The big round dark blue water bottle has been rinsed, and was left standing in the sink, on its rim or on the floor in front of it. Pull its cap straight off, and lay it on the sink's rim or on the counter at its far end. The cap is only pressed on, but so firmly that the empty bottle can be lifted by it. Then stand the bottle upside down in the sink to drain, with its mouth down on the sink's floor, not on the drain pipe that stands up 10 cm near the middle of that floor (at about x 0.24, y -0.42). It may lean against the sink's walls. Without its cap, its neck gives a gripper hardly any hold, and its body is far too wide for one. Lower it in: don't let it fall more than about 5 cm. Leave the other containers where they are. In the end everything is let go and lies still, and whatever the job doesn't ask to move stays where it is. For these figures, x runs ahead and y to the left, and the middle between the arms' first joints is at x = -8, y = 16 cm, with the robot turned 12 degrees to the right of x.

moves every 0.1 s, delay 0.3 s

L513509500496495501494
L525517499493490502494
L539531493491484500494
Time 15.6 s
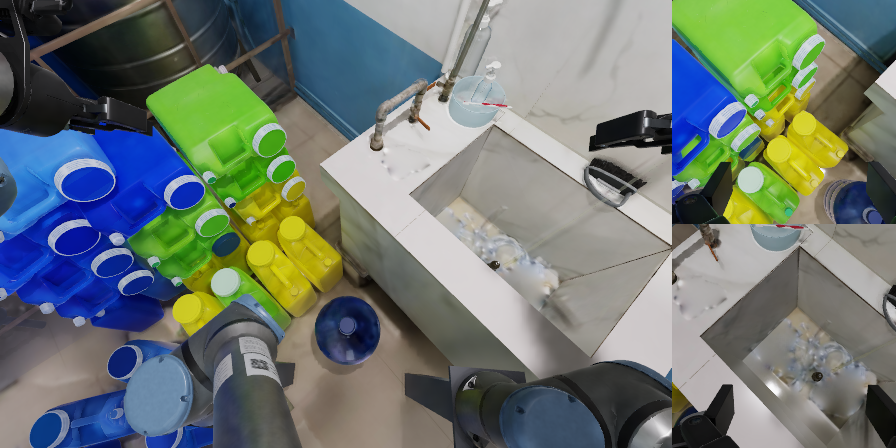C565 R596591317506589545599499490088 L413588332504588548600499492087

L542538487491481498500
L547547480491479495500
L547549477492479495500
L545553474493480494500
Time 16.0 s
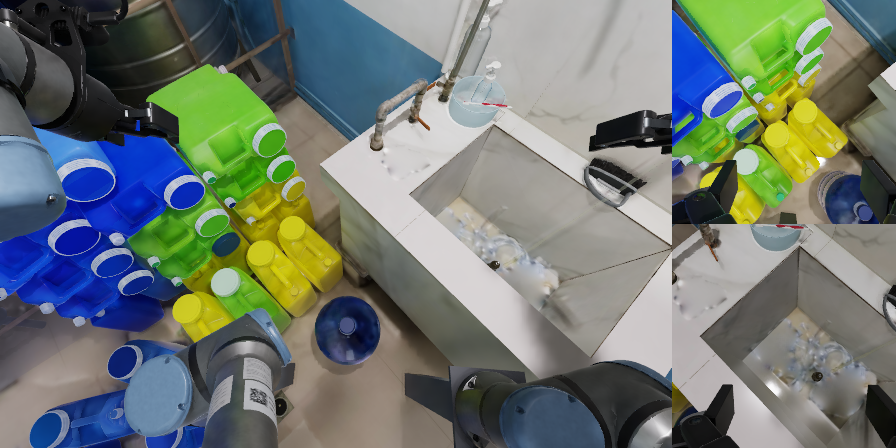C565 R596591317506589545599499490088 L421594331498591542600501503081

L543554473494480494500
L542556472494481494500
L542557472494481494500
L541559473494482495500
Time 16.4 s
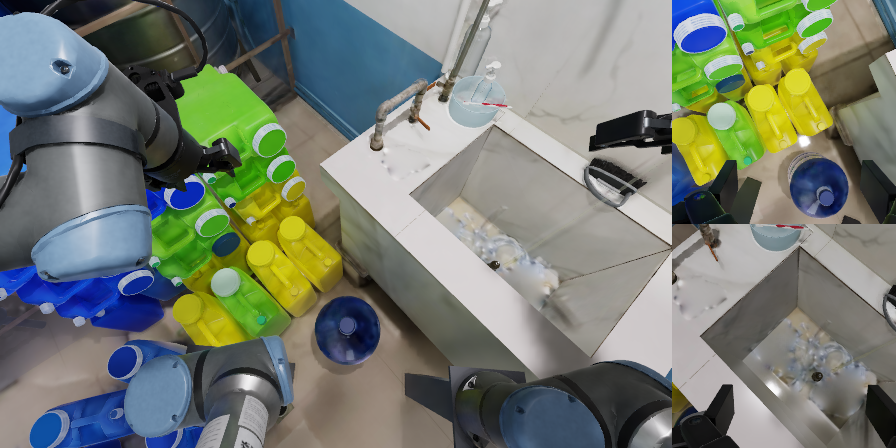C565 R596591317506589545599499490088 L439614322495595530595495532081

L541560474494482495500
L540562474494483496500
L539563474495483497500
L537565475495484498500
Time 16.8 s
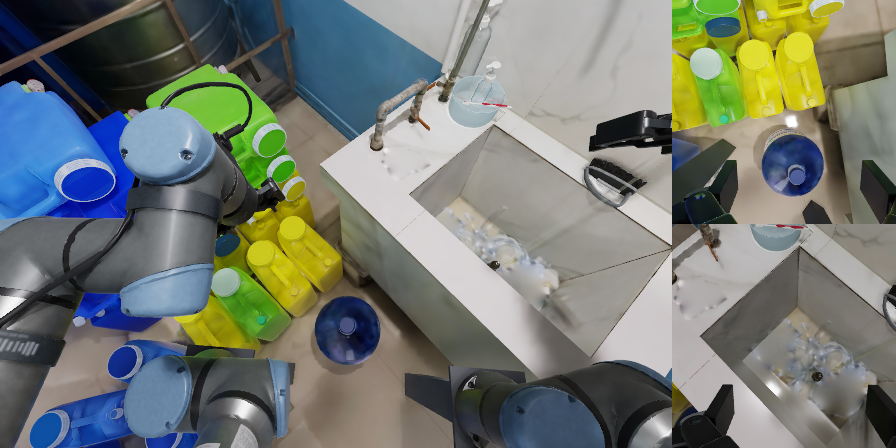C565 R596591317506589545599499490088 L454635311495598521584492554081

L537566477495485498500
L535567478495487498500
L533568479496487497500
L530569480496488498500
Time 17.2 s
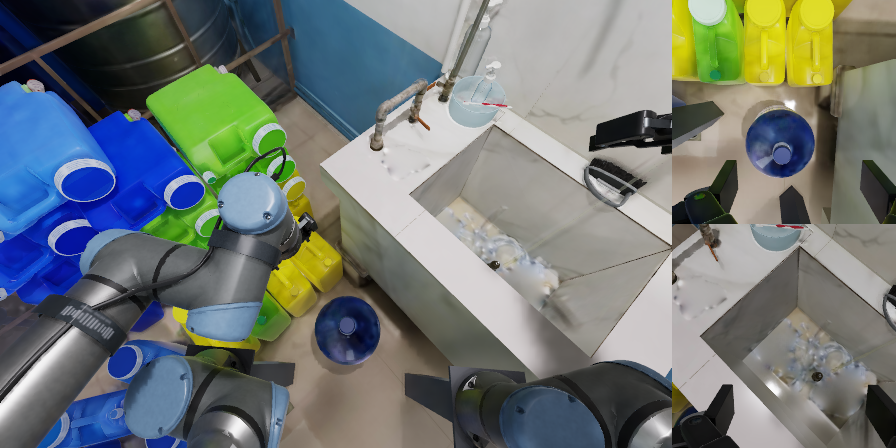C565 R596591317506589545599499490088 L468658302495599514570493571081

L528571481496489498500
L526572482496491499500
L523573482496491498500
L521574484497492498500
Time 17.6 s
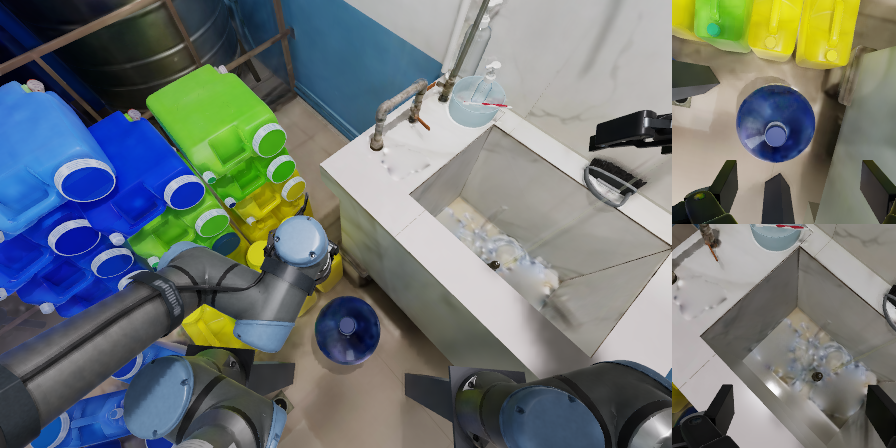C565 R596591317506589545599499490088 L480683295497600508558496581081

L518574485497493498500
L516575486498495499500
L514575487498496500500
L512576488498497500500
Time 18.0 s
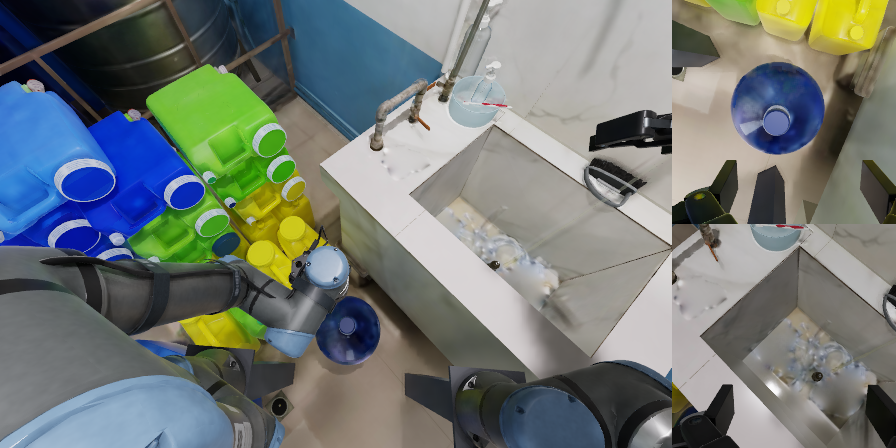C565 R596591317506589545599499490088 L487706289498600504550498587081

L510576489498497499500
L507573489
L505570491
L503558493
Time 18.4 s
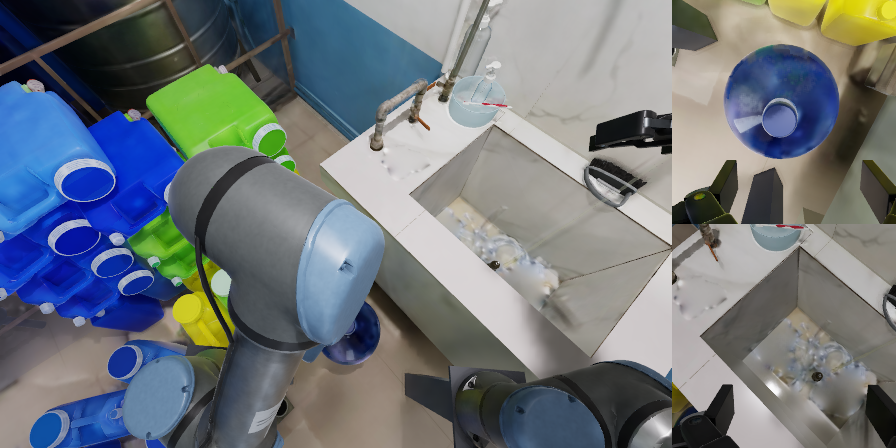C565 R596591317506589545599499490088 L493737284499600501544500590081

L502548494
L502534496
L502527497
L501514499
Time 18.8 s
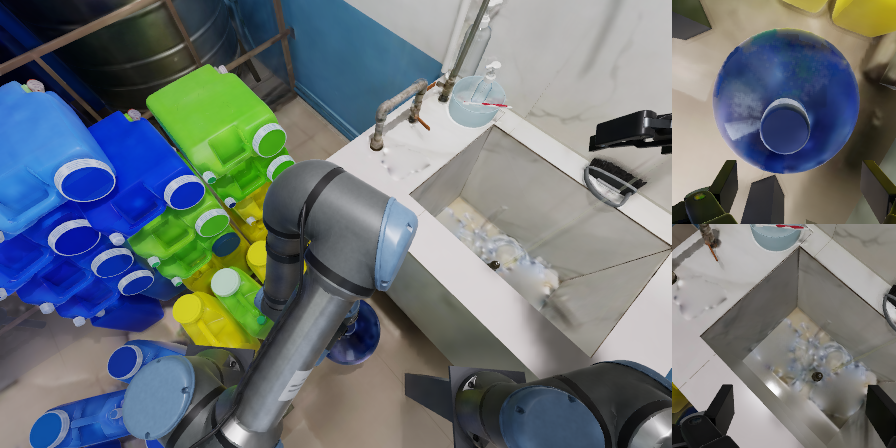C565 R596591317506589545599499490088 L495761281499600500543500590081

L501506499
hold
hold
L500509499
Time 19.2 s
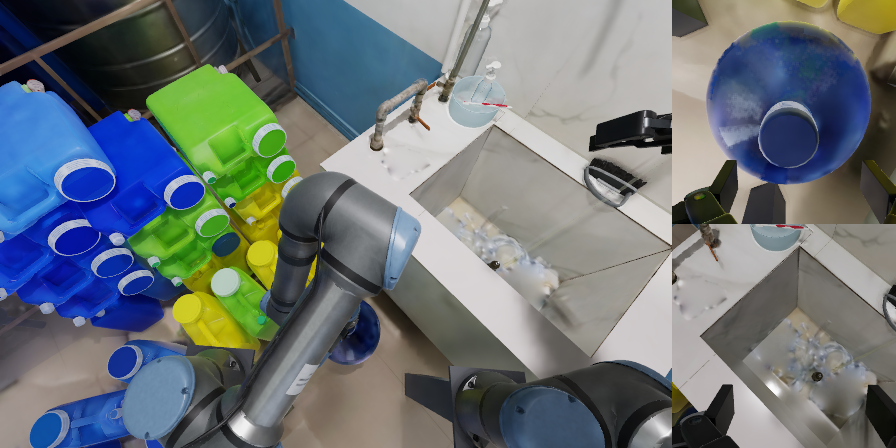C565 R596591317506589545599499490088 L495769280499600500543500590081

L500517498500499500500
L499529497
L499533497
L499533498
L500528499
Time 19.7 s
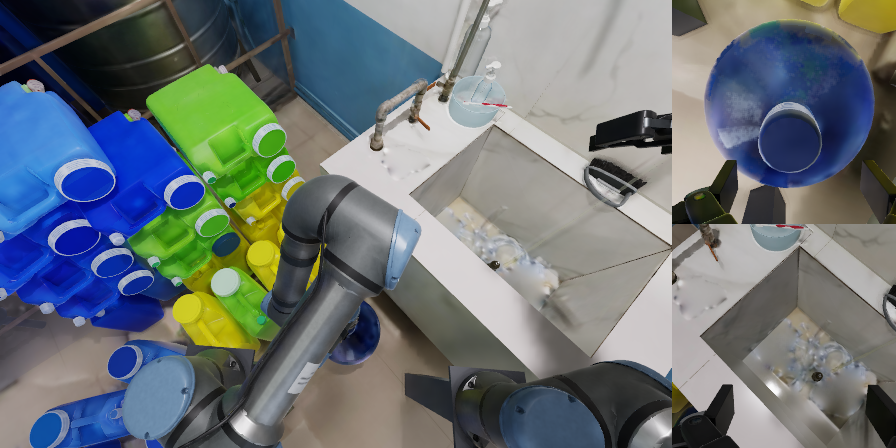C565 R596591317506589545599499490088 L495773279499600500543500590081

L500521500
L500517500
L500509500500500500460
L500505500500500500460
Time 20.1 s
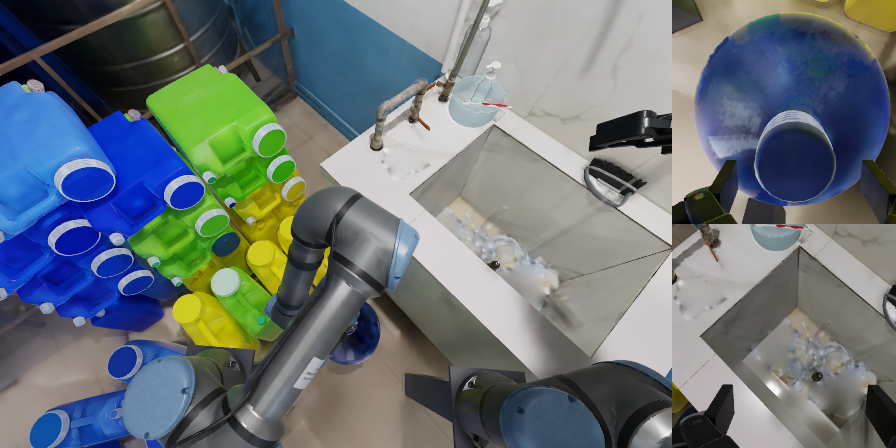C565 R596591317506589545599499490088 L495784279499600500543500591081

L500501500500500500460
L500501500500500500460
L500500500500500500460
L500500500500500500460
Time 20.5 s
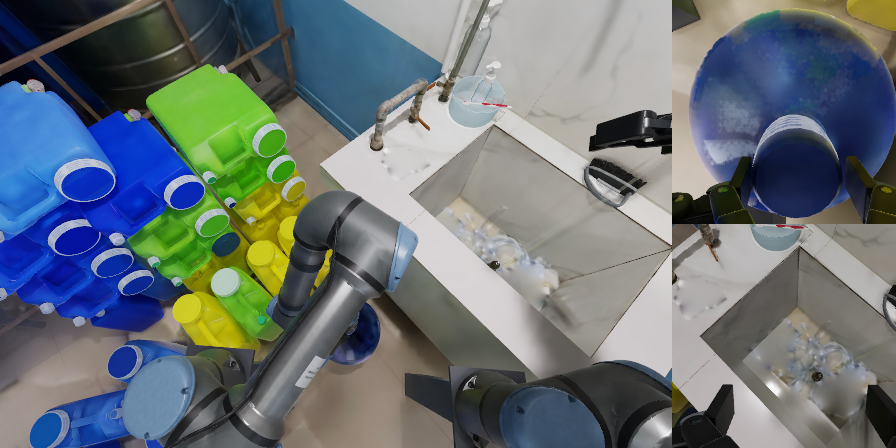C565 R596591317506589545599499490088 L495787279499600500543501591061

L500500500500500500460
hold
hold
hold
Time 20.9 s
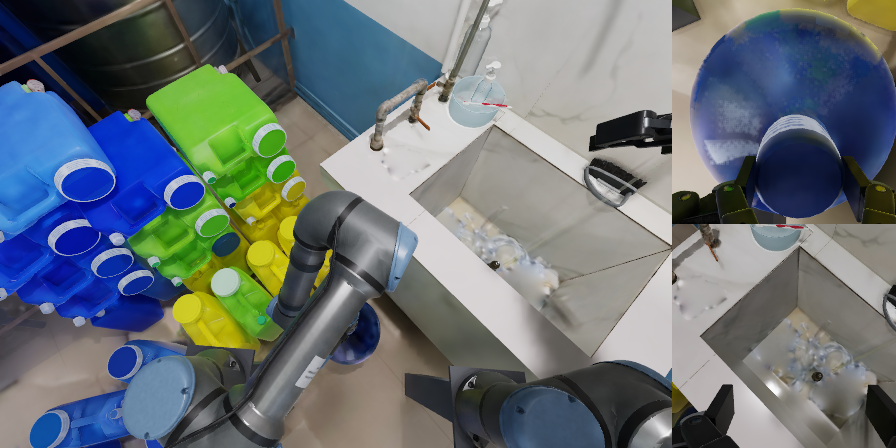C565 R596591317506589545599499490088 L495787279499600500543501591058

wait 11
L500494500
L500487500
L500475501
L501469501
L501459503
L501454504
L502444507
L502439509
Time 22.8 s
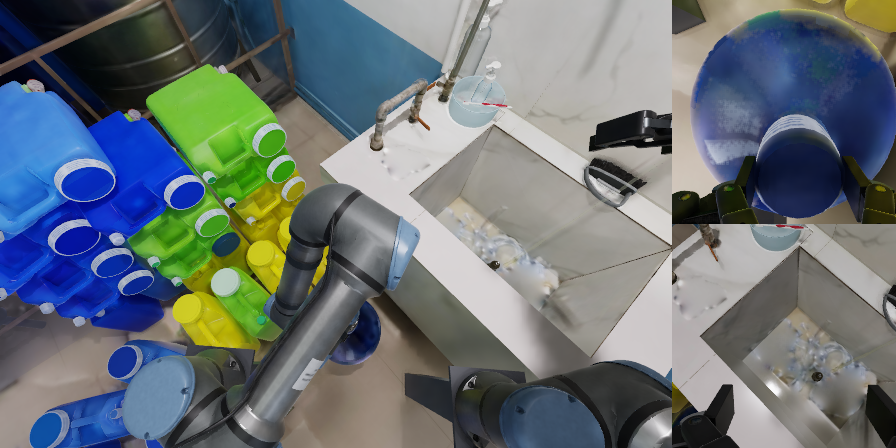C565 R596591317506589545599499490088 L495780278499600500543501591058

L503431512
L502427514
L503424515
L502424515
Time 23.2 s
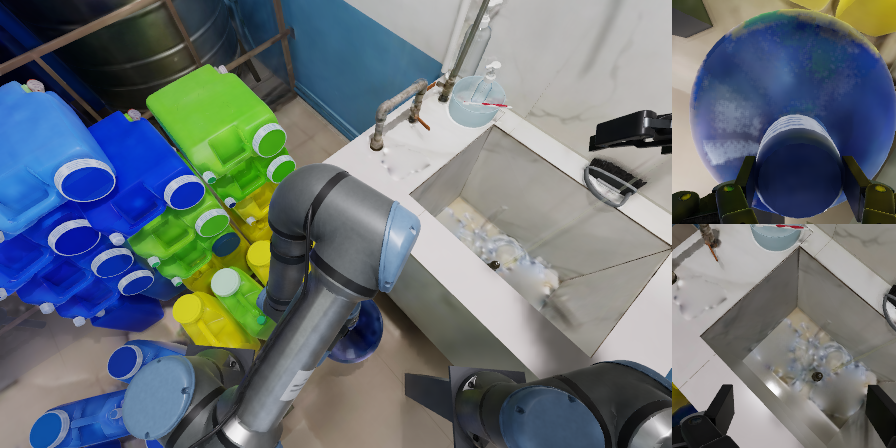C565 R596591317506589545599499490088 L495761280499600500543501591058

L502424515
L501424515
L501424515
L500424515
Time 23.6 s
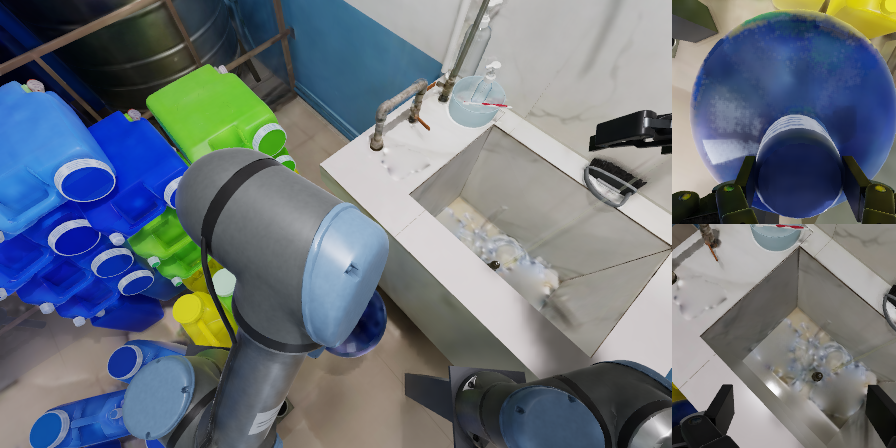C565 R596591317506589545599499490088 L496731285499600499542501591058

L499424516
L498424516
L497424516
L497424515
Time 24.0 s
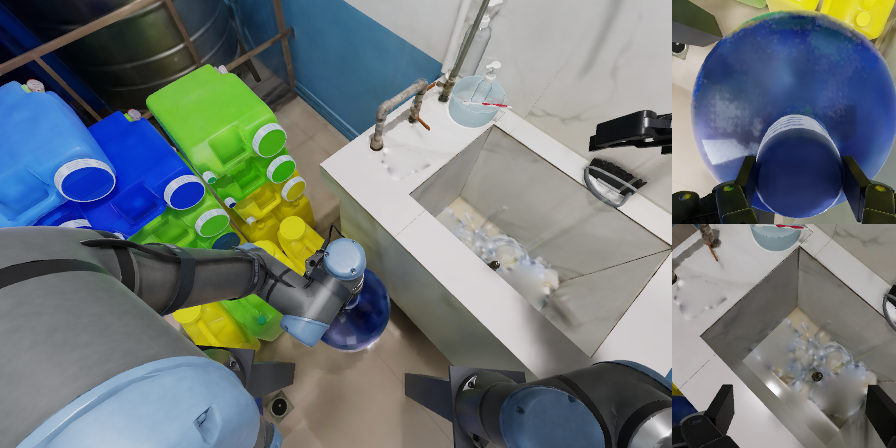C565 R596591317506589545599499490088 L496707290499600499543501591058

L496425515
L496425515
L494425514
L494424514
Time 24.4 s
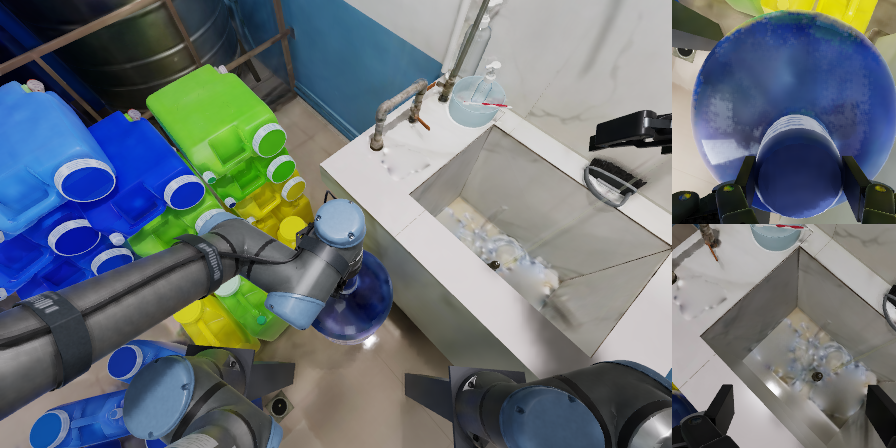C565 R596591317506589545599499490088 L495677295499600499542501591058

L493424513
L493424513
L493424512
L493425512
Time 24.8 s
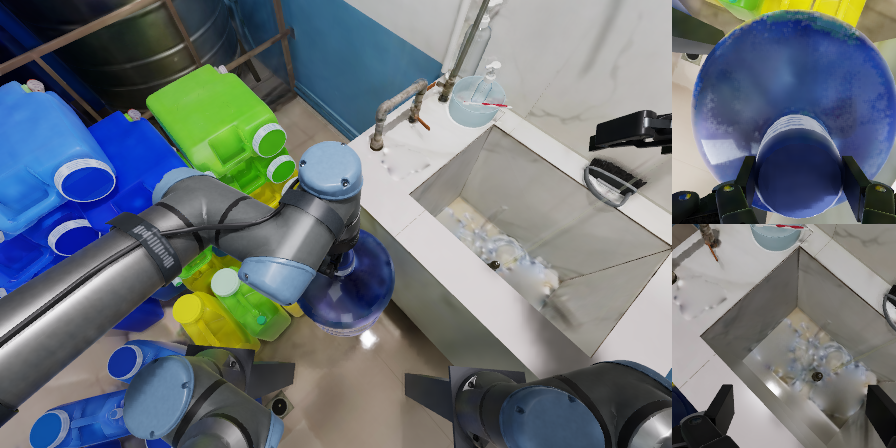C565 R596591317506589545599499490088 L493650300499600499542501591058

L494424512
L494424512
L494423511
L493424510
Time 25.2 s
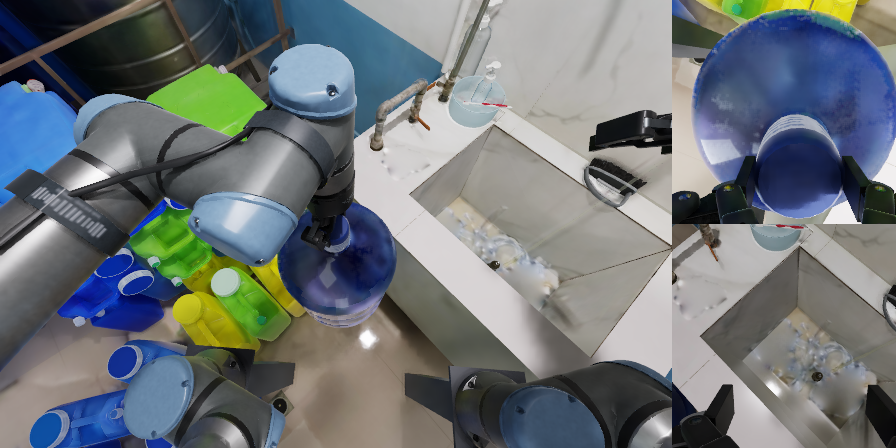C565 R596591317506589545599499490088 L490623304499600499542501591058

R497498504501496502500 L495424510
R494496508503492504500 L497423510
R489493513507486507500 L512431518
R485492514509482508500 L525438526
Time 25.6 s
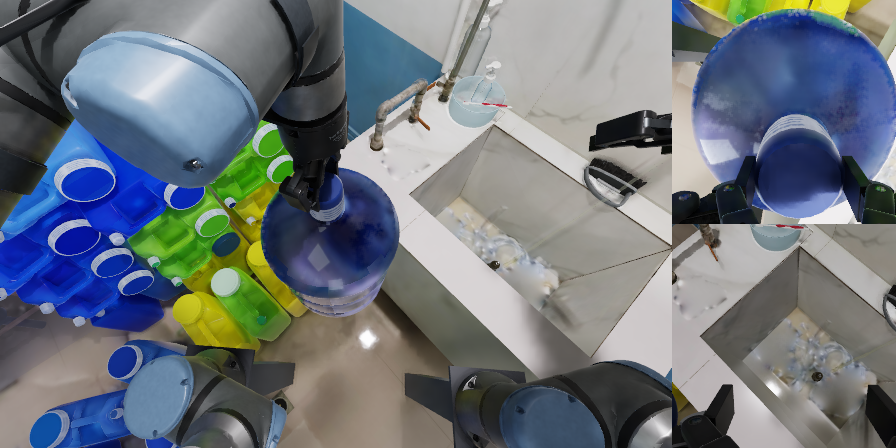C565 R596591318505589545600499490088 L488595307499600499542501591058

R478490514513478510500 L547463535
R474489512516476511500 L557479538
R470487509520476512500 L564497538
R469487506521477512500 L562498536
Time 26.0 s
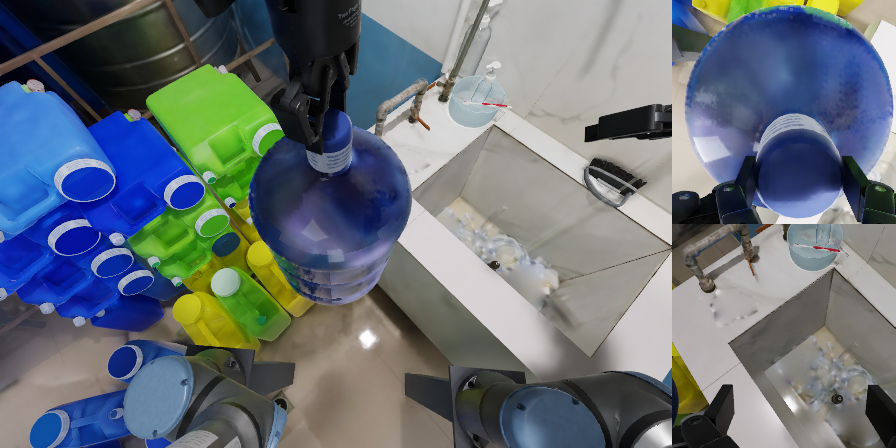C565 R591588322489584552599508509088 L494571315499600500543501591058

R466487503522478511500 L558501531
R465487500522478510500 L555500528
R466488498522480509500 L549501524
R468488496521482508500 L545502521
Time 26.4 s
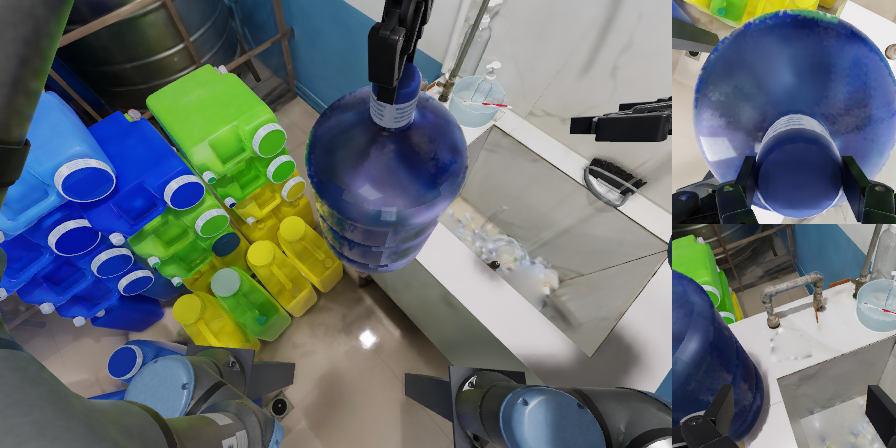C565 R580583325460566564590515540088 L516568328499600500543501590058

R471490496518485506500 L535510515
R473491495516487505500 L529517510
R478494495512491503500 L518522504
R482495495510493503500 L512523501
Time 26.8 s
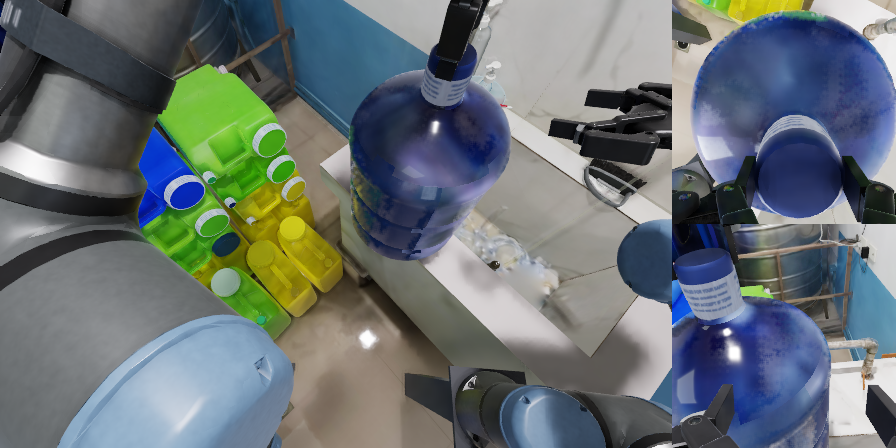C565 R568579324438542566576510565088 L533569336499600500543501590058

R487496496507495502500 L504519499
R490497498505496502500 L502512498
R494499499502498501500 L500505499
R498501500 L501501499
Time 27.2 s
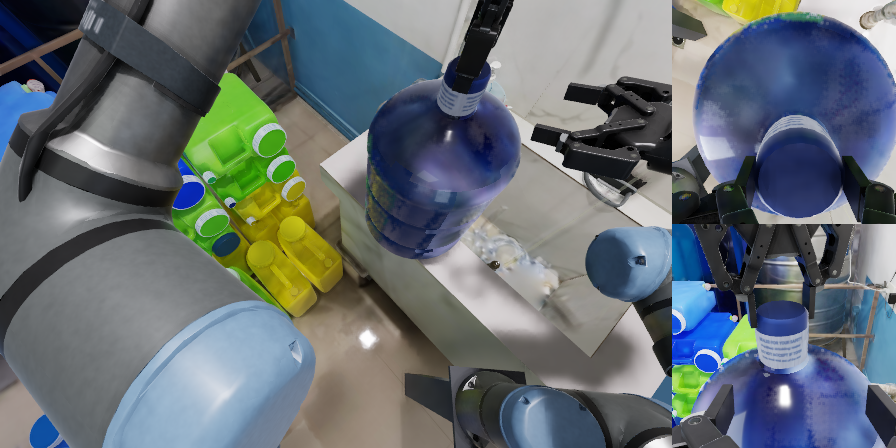C565 R560576323429529564567502574088 L540577338499600499543501590058

hold
hold
hold
hold
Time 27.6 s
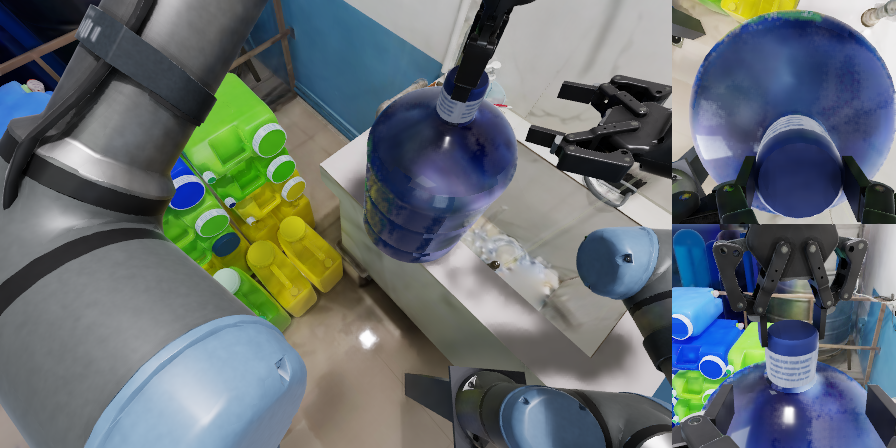C565 R558575322427526563565500576088 L540579337499600500543501590058

R494502505
R487503510
R478506517
R473508521
R471510523
R472510523
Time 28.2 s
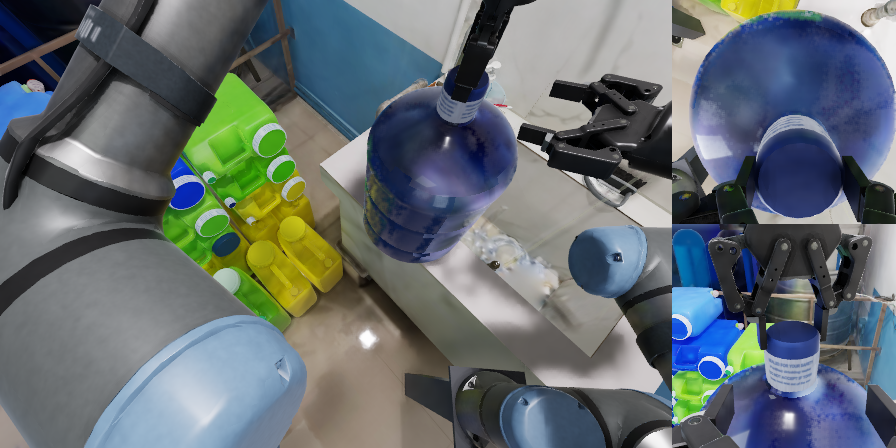C565 R556576325427526563565500576088 L540579337499600500543501591058

R476510520
R478509518
R484507513
R487505510
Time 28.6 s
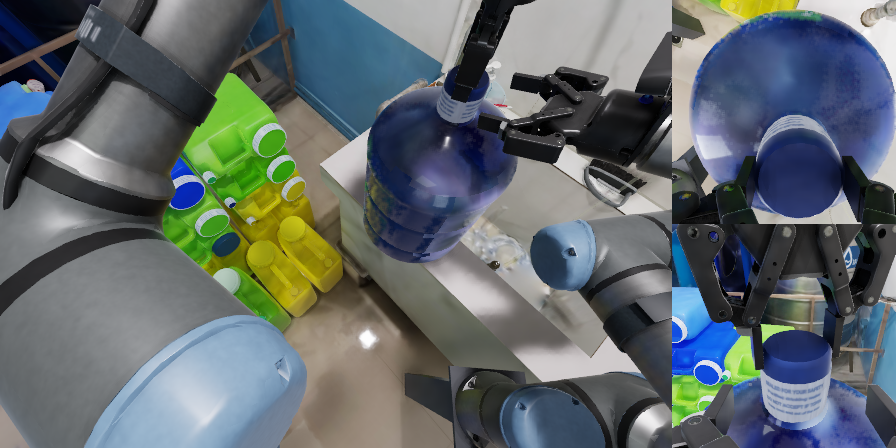C565 R546580333427526563565500576088 L540579337499600500543501591058

R493502505 L500498500
R496501503 L500496500
L499493500
L499492500
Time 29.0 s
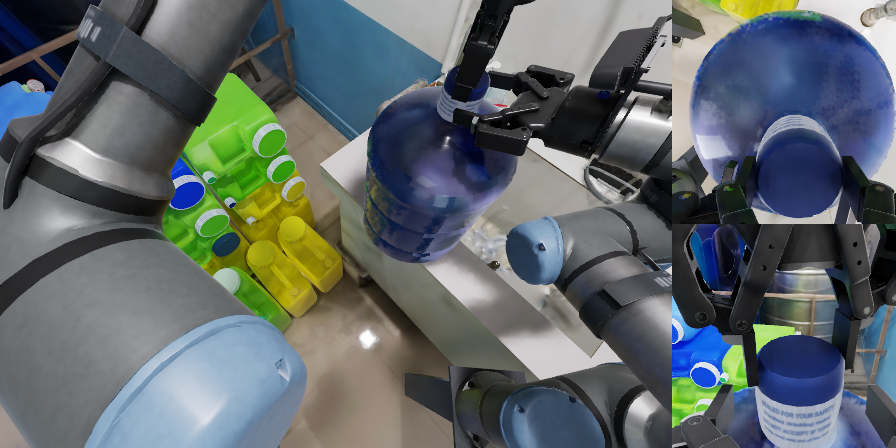C565 R541582337427526563565500576088 L540579337499600500543501591058

L499490500
L500491499
L500488499
L500486500
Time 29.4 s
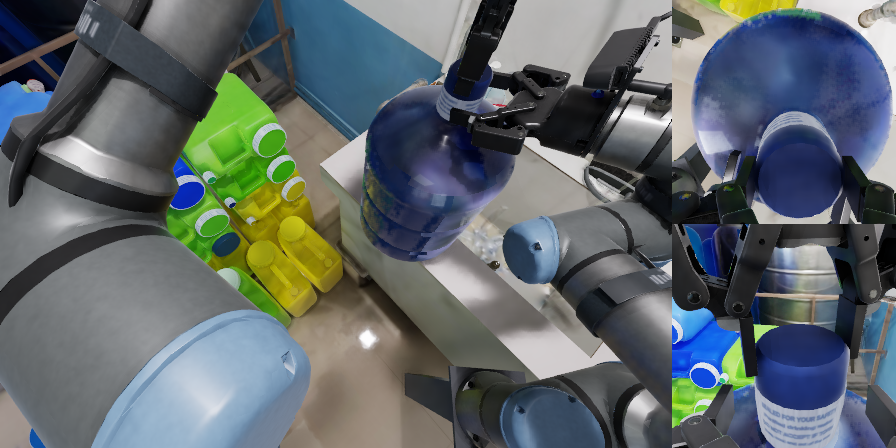C565 R540583338427526563565500576088 L540577338499600500543500591058

L500483500
L500482500
L499488499
L499496499
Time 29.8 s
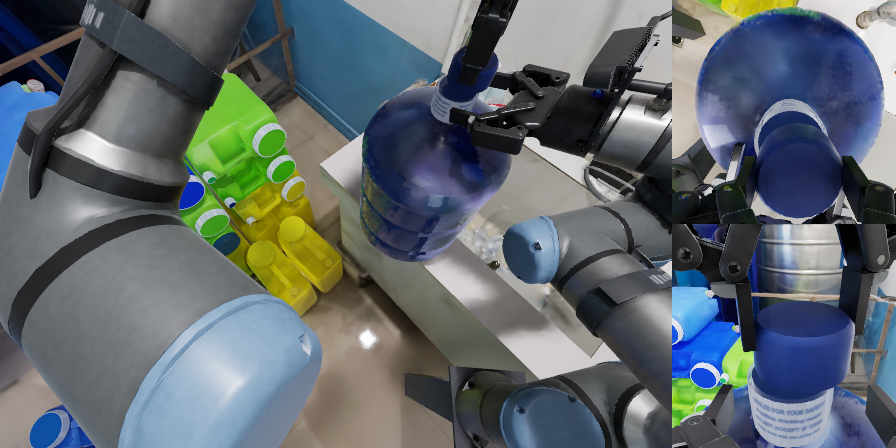C565 R540583338427526563565500576088 L540573338499600500543500591058

hold
hold
hold
hold
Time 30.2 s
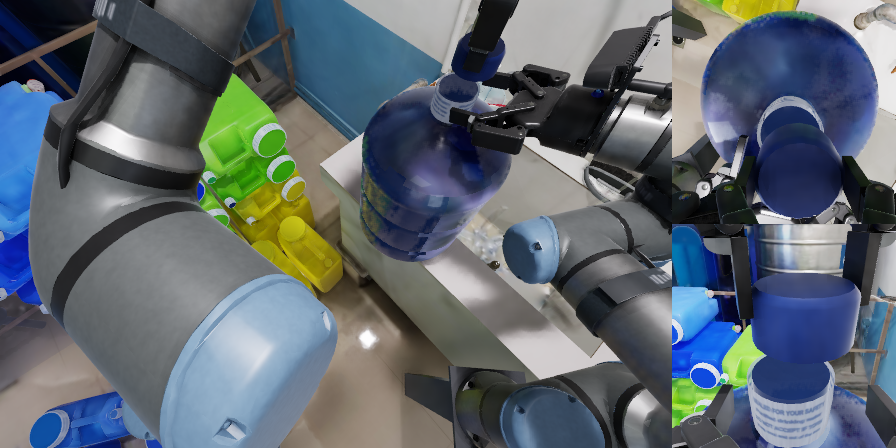C565 R540583338427526563565500576088 L540568338499600500543500590058

R507497494500499499500 L491500509500502500490
R514495489500498498500 L481500519500504500490
R524492480500497497500 L467500535500507500490
R529492477499497497500 L459500543500509500490
R538495471498496497500 L451506552500512500490
R543499469498494496500 L448512554500514500490
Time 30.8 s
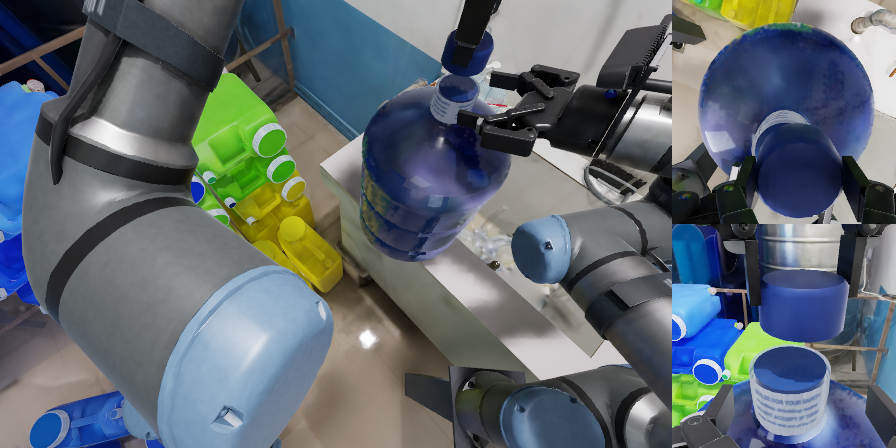C565 R543582335426528562564500577088 L536568342499600500545500589058

R545511471498493495500 L449526553500515500490
R544520474498493495500 L452533549500516500490
R537534483498493495500 L459549540500516500490
R532540489498494495500 L464557535500517500490
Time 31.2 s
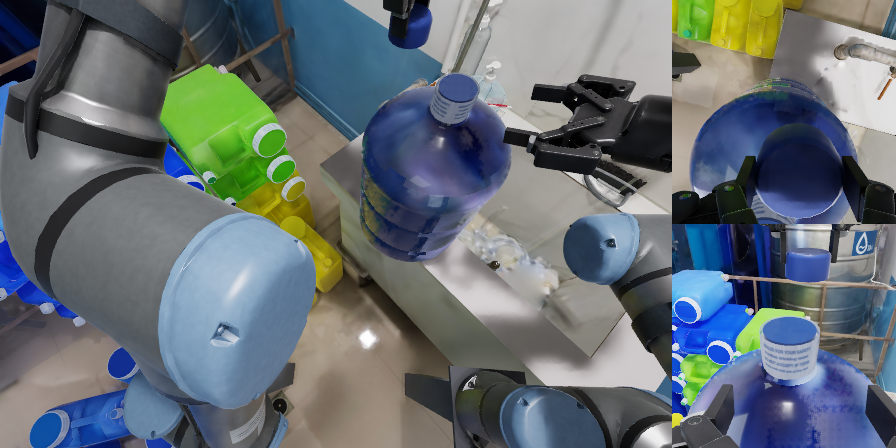C565 R556581325424533556559499581088 L519571360499600500558500581058

R524548497498494496500 L473567524501516500490
R521551500498495496500 L479571519501515500490
R516553503498495497500 L485575510500514500490
R514553504498495497500 L487575508500513500490
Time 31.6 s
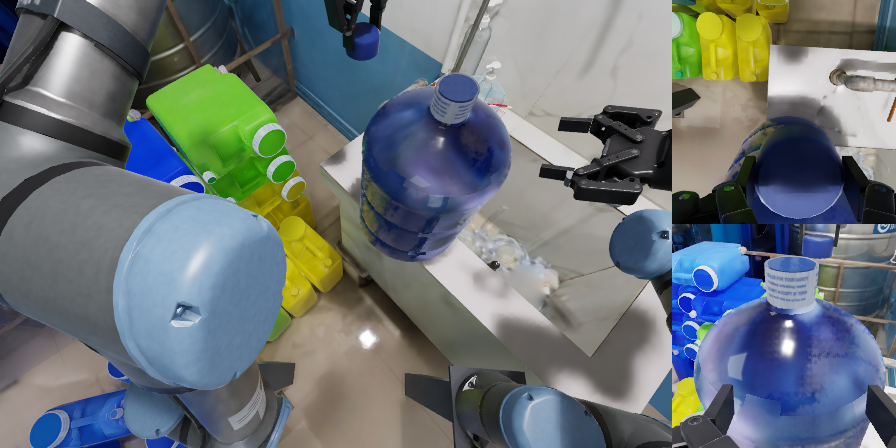C565 R569593319422539549552498585088 L504589375499600500574500568058

R513555505498495497500 L489576505500513500490
R512555504498496497500 L489576505501513499490
R509555504498497497500 L489576505500514499490
R507555503499497498500 L489577505500513500490
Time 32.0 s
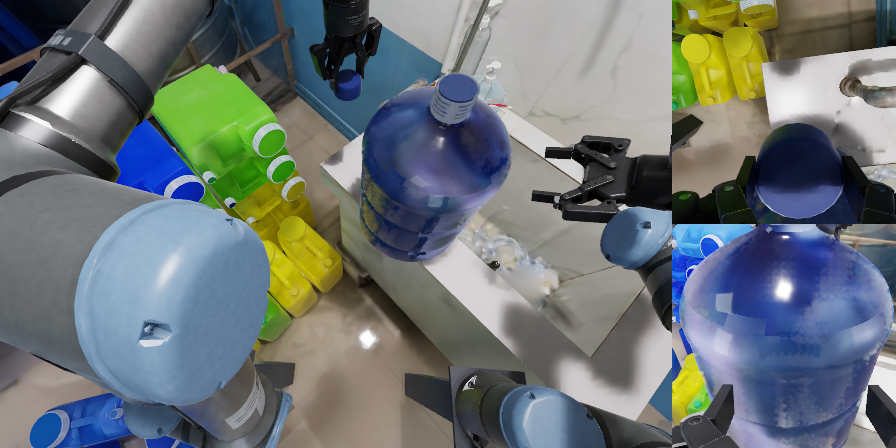C565 R575612320421544542546499589088 L499616379500600501584500554058

R504556503499497498500 L491577505500512500490
R503556503499497498500 L492576504500510500490
R500555503499498498500 L495570504500507500490
R498554503499498499500 L498565504500504501490
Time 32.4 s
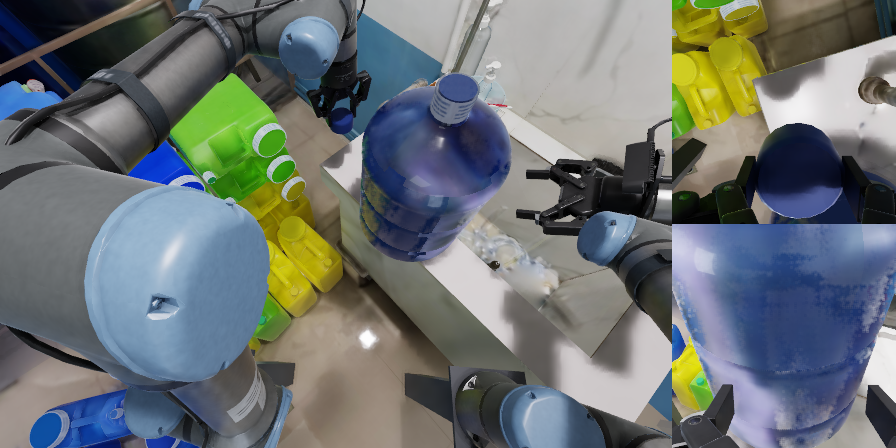C565 R578629322420547538543499590088 L496640381501600502592499540058

R495550503 L501556504
R494547503 L503550504
R493540503 L505540503499500501490
R493536502 L505535504
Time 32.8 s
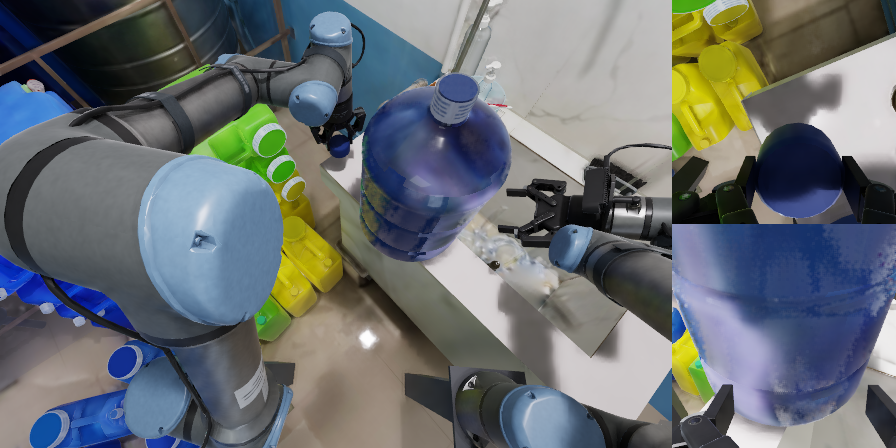C565 R579649323420549535540499592088 L494665383501600502595498531058

R494529502 L504525503
R494526501 L503518503
R496520501 L502509501499500500522
R496517501 L501505500499500501522
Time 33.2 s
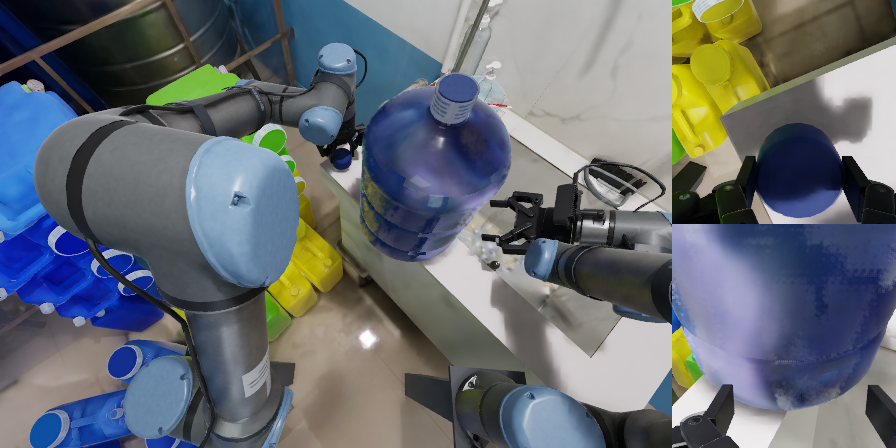C565 R576666324420549535540499592088 L495682384500600501595500531058

R498509500 L501502500499500500522
R499504500 L500501500500500500516
hold
hold
